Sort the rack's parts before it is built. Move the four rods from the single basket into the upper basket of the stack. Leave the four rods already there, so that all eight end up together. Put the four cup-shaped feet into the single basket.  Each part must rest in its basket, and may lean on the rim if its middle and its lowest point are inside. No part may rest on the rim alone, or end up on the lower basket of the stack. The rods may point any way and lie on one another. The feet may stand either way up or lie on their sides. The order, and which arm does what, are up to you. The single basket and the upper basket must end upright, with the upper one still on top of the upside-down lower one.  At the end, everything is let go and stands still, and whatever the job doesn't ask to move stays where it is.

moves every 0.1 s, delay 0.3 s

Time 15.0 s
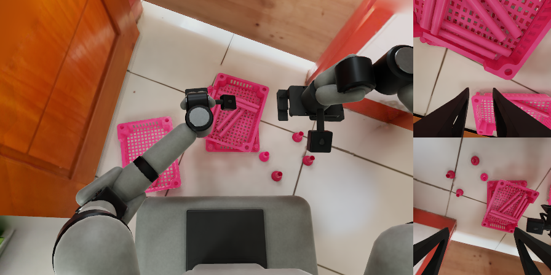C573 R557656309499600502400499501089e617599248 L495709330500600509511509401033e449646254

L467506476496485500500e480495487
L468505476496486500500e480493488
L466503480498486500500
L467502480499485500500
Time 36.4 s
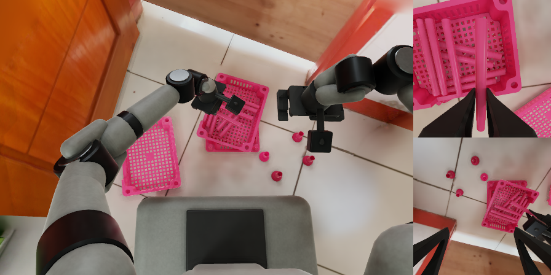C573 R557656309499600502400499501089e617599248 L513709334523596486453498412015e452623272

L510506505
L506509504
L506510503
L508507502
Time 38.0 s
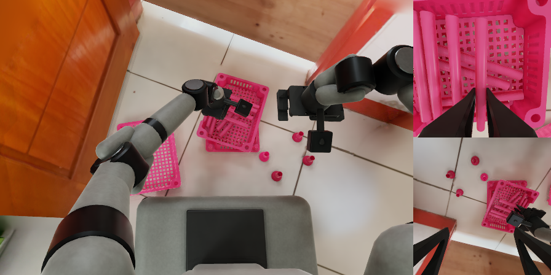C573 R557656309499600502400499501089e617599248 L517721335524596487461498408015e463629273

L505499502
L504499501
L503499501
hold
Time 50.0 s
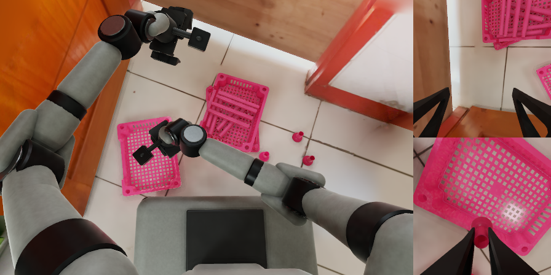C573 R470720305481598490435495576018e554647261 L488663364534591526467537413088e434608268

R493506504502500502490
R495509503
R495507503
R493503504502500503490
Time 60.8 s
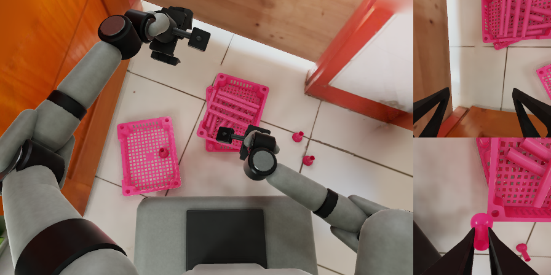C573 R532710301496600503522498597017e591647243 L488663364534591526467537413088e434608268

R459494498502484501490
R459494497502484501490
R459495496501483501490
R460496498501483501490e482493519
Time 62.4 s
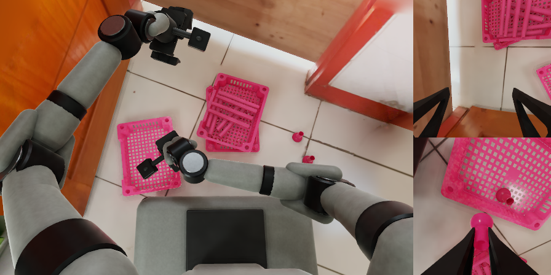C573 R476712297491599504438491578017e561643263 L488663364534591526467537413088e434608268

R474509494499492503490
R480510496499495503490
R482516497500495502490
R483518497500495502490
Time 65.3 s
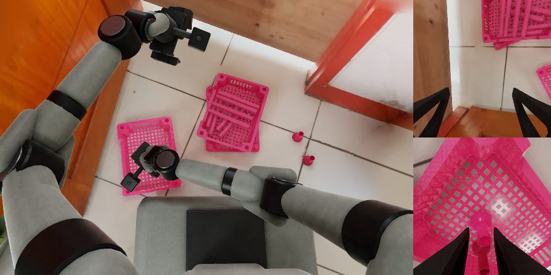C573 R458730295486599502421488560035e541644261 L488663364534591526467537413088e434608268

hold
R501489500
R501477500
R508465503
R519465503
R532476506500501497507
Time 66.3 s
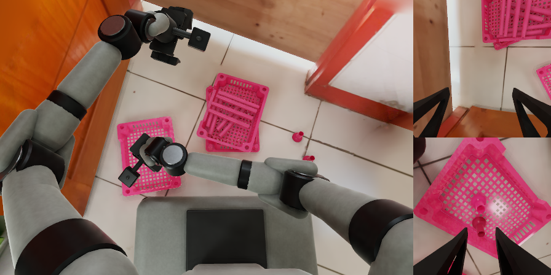C573 R464713298485599503422486560041e554641265 L488663364534591526467537413088e434608268

R542500507500501496500
R541500508500501497500
R540499508500501497500
R540499509
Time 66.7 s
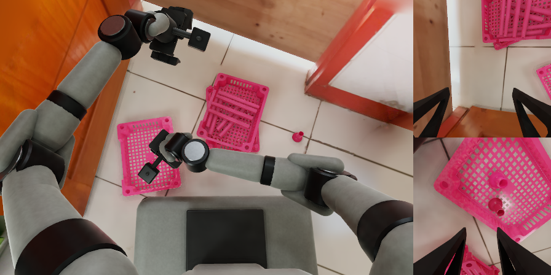C573 R477712300488599504421488561041e565639266 L488663364534591526467537413088e434608268

R539498509500500498500
R539498510501501498500
R539498510501501497500
R538498509
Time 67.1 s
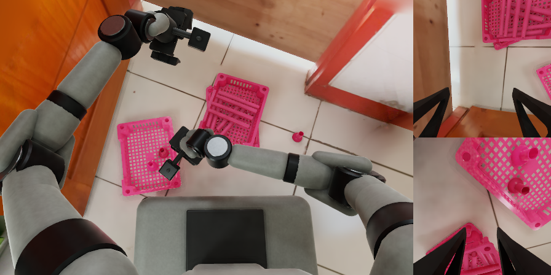C573 R493712302492600504421491561041e577634265 L488663364534591526467537413088e434608268

R538498510501501498500
R539498510
R538498509501501498500
R539498510
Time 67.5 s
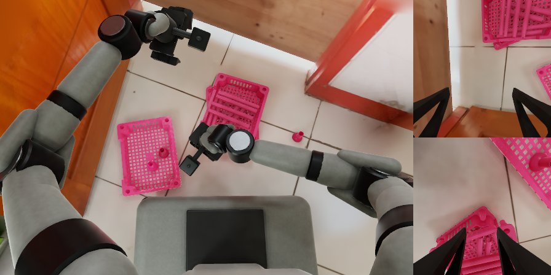C573 R506711305495600505421493561041e585630264 L488663364534591526467537413088e434608268

R538498509501501498500e520489491
R538498509e519490491
R538499508500501498500
R538502506500501497500
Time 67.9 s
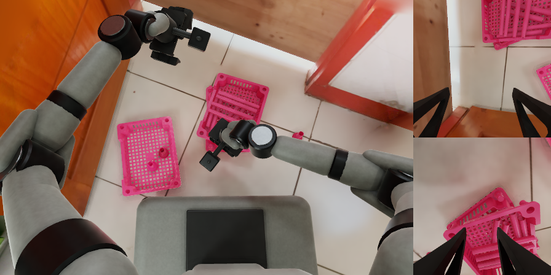C573 R522710309497600506422494562041e594624261 L488663364534591526467537413088e434608268

R538500507
R538498510501501498500
R540499510501502498500
R539500509501502498500
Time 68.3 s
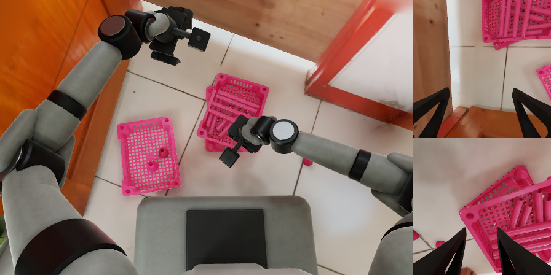C573 R535711311500600507422496562041e601620258 L488663364534591526467537413088e434608268

R540501508500502498500
R540500509500501497500
R540500510501501497500
R539499510
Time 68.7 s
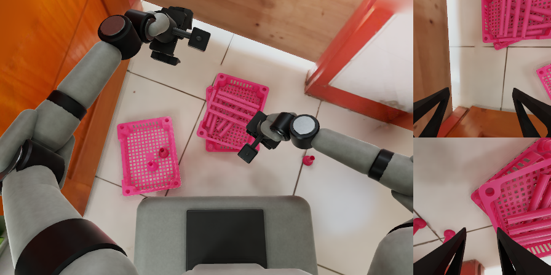C573 R549711314502600508422497563041e605615256 L488663364534591526467537413088e434608268

R539499509501502498500
R540500509501502498500
R538500509501502498500
R538502509
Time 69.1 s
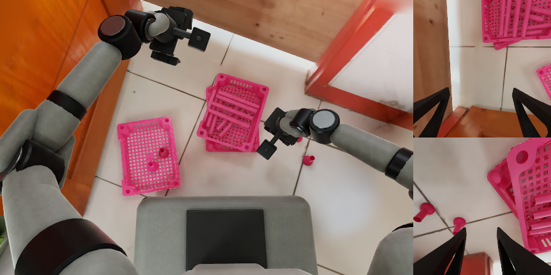C573 R564711318505599509423499564041e608612254 L488663364534591526467537413088e434608268

R534502508501501498500
R525502506
R517507503
R513510504
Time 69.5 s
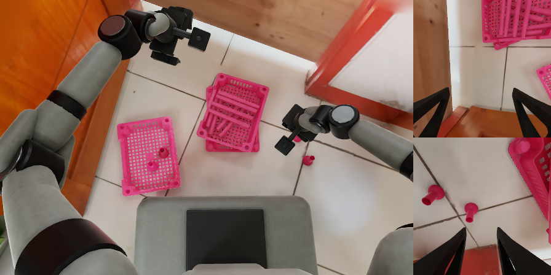C573 R577712321507599509424499565041e610610253 L488663364534591526467537413088e434608268

R511512502500501499500
R504510501
R501507502
R503504503
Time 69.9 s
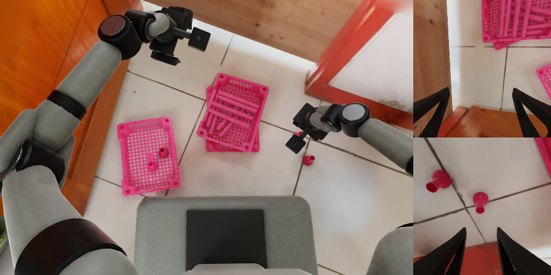C573 R584714322509599510425501566041e610610253 L488663364534591526467537413088e434608268

R502505502
R500507501
R498508501
R499508500
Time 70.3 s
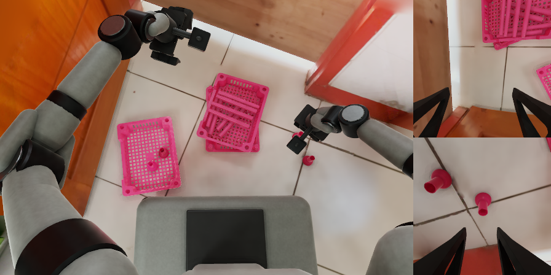C573 R585717322509599510425501566041e609612253 L488663364534591526467537413088e434608268

R499505501
R499502501
hold
hold
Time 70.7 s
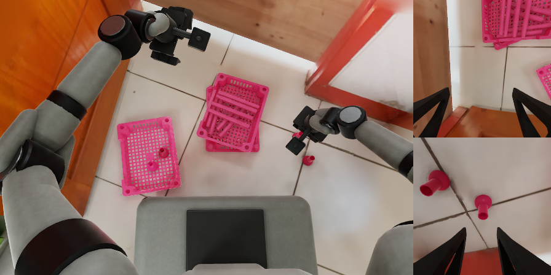C573 R585719322509599509425501566041e608613253 L488663364534591526467537413088e434608268

hold
hold
hold
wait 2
R500510501
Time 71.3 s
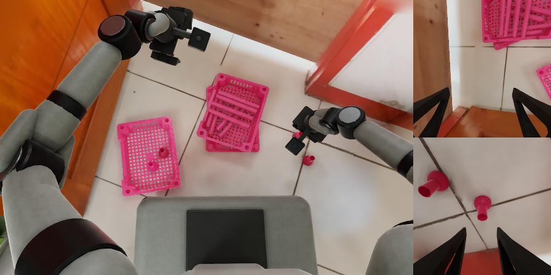C573 R585720322509599510425501566041e608614254 L488663364534591526467537413088e434608268

R500520501
R498526498
R496526495
R497520498
R498515500
R498509500500500500487
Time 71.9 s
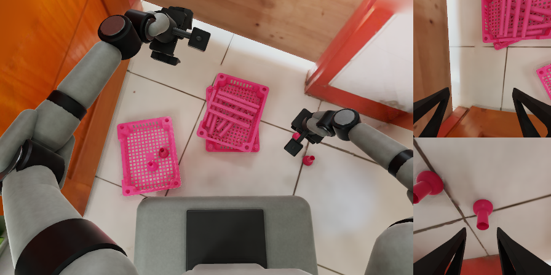C573 R585728323509599510424501566041e605619255 L488663364534591526467537413088e434608268

R498504499500500500487
R499501499500500500464
R500501500500500500473
R500501500500500500484
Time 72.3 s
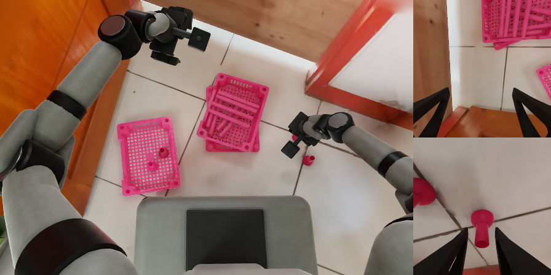C573 R585732323509599510424501565028e603622256 L488663364534591526467537413088e434608268

R500501499500500500484
R500501499500500500484
R500489499
R500477499
R495462499500502500490
R497454499500504499490
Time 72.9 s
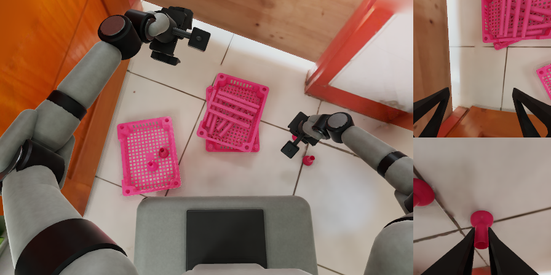C573 R584731323508599510424500565017e604621255 L488663364534591526467537413088e434608268

R486459496500505499490
R481468494501506499490
R486485493500504500490
R498496494
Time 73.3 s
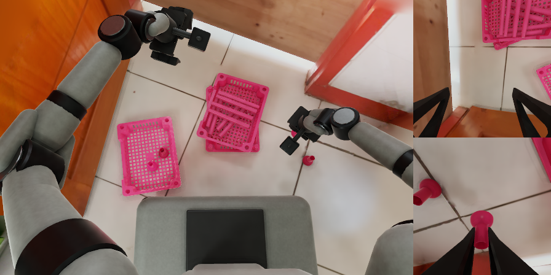C573 R580718323508599511426498567017e608614253 L488663364534591526467537413088e434608268

R507500497
R506500497
R505500498
R505500498
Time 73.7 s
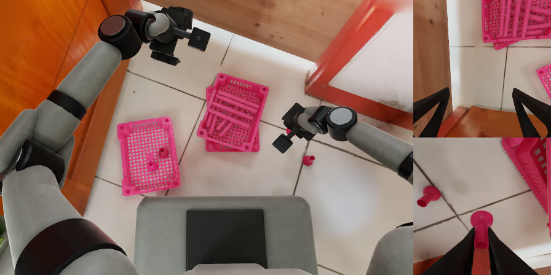C573 R574712322507599512428497569017e610611252 L488663364534591526467537413088e434608268

R504500498
R502500499
hold
hold
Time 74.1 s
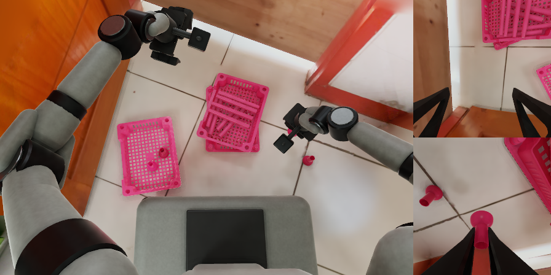C573 R575712321508599511428498570017e610611252 L488663364534591526467537413088e434608268

hold
R491499498
R483498496
R469496493500500502490
R462494493
R457493493
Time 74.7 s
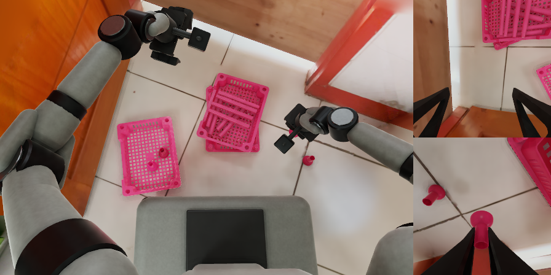C573 R575712320510599510430500571017e610611252 L488663364534591526467537413088e434608268

R456493493501499502490
R459493494501500502490
R459494495
R459495495501500502490
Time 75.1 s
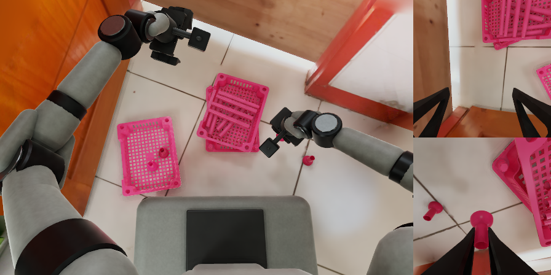C573 R563711317509599509431499572017e608612253 L488663364534591526467537413088e434608268

R457495493
R458495493502499502490
R457497491501499502490
R457498491501500503490
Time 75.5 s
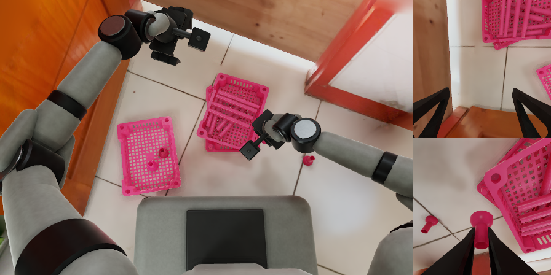C573 R547708314508599510432498574017e604616256 L488663364534591526467537413088e434608268

R457497492
R457498491
R456498491501500502490
R457499492e478522505
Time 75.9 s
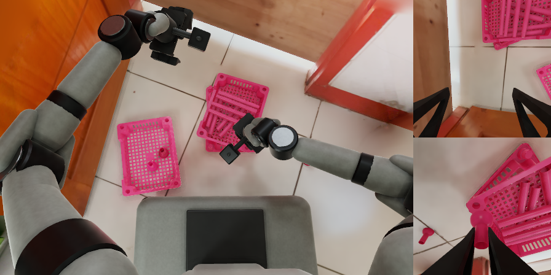C573 R535708311506599511433497574017e600621258 L488663364534591526467537413088e434608268

R459501492501500502490
R459503492
R459502492501501502490
R458502492
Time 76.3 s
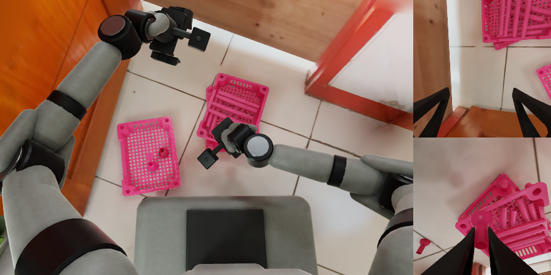C573 R520707307505599511433495574017e592627261 L488663364534591526467537413088e434608268

R458502492501500503490
R459503492
R460504492500501502490
R459505492
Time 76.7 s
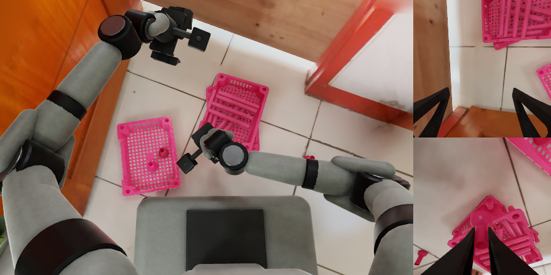C573 R504709304504599511435494576017e580634263 L488663364534591526467537413088e434608268

R457504492501500502490e465508505
R458504492502500503490e465506504
R458504493502500503490
R459507494501501503490
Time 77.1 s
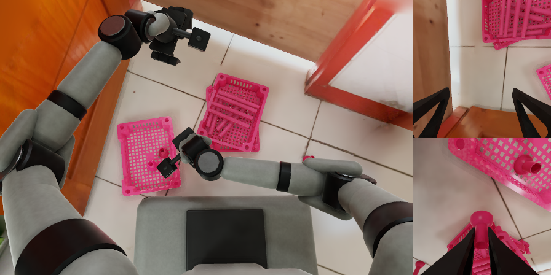C573 R491712301504599511436494577017e569639264 L488663364534591526467537413088e434608268

R459512492
R472506495
R479509497
R483514500502500502490
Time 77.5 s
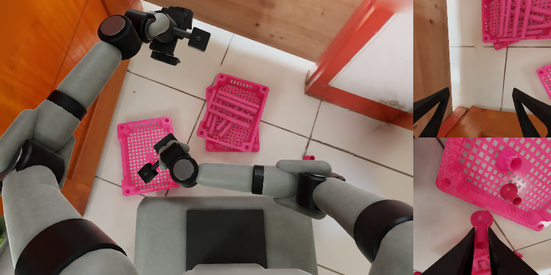C573 R479716298503599511437493577017e558641264 L488663364534591526467537413088e434608268

R484518497
R486507499
R489504503501500503490
R492506505502500503490
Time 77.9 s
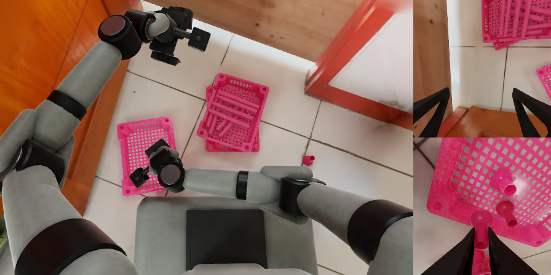C573 R473722296503599511437493578017e550644262 L488663364534591526467537413088e434608268

R495509503
R495507501
R493504503
R493503503
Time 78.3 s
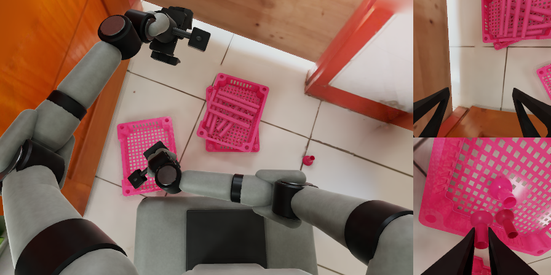C573 R472727295502599511438493578017e547645260 L488663364534591526467537413088e434608268

R494504502
R494505503
R495502503
R494499503
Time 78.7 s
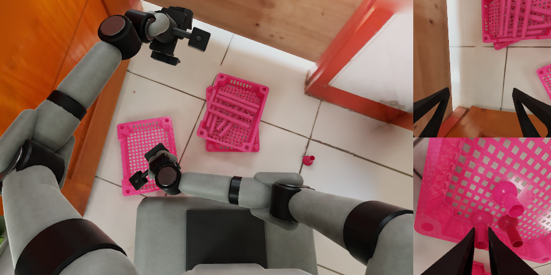C573 R471729295502599511438492578017e546646259 L488663364534591526467537413088e434608268

R495498502
R495498502
R496498502
R496499502
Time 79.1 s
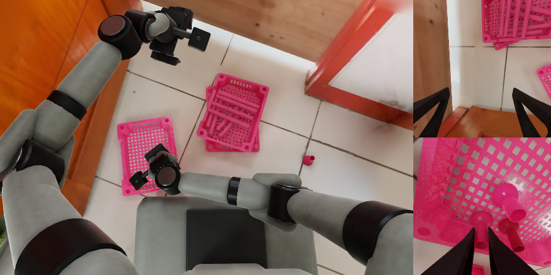C573 R471731295502599512438492578017e545646259 L488663364534591526467537413088e434608268

R496499502
R497499501
hold
hold
hold
